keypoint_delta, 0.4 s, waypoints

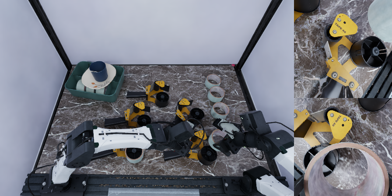R 308 734 284, -38 86 34, 71 4 70, 85. L 160 761 265, 57 80 15, 66 -35 -66, 2. Camera 860, -2 82 57, 100 2 0

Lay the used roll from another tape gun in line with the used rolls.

R505494513529501562536495494 L498477500508491501509492501
